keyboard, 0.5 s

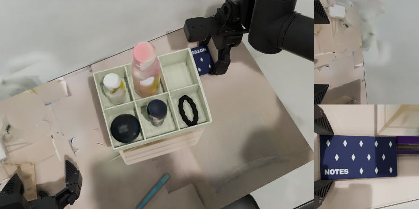R 146 913 445, -17 98 -5, -27 0 96, 86. L -256 788 118, -21 58 79, 97 -1 26, 108. Camera 922, 0 95 32, 100 0 0

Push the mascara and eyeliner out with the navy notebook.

R> a58 s17 x15
